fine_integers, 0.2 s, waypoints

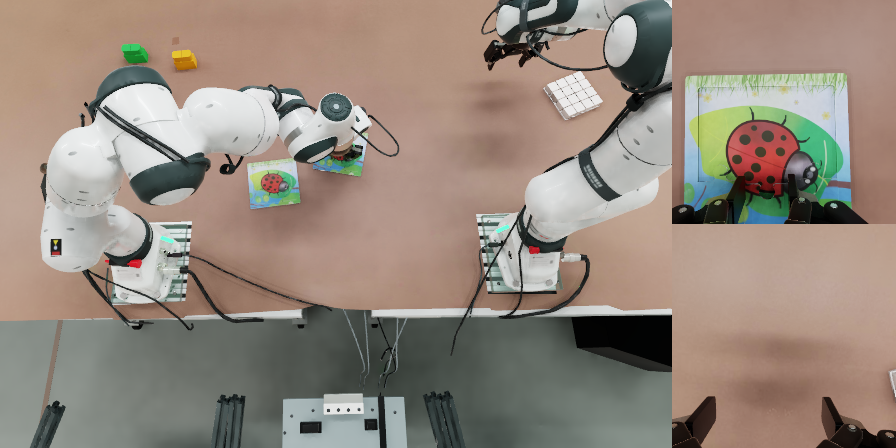R 488 -515 121, 0 0 -100, 7 -100 0, 89. L 268 -21 20, 16 -3 -99, -22 -98 0, 39. Camera -300 -1 1165, 30 0 -96, -3 -100 -1
48814,-51499,12108,31381,1125,-38,8932,26779,-2129,1967,30997,-3392,2549,3897

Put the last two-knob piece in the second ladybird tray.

48843,-51518,12106,31381,1124,-36,8934,26911,-2100,2165,30982,-3362,2598,2867
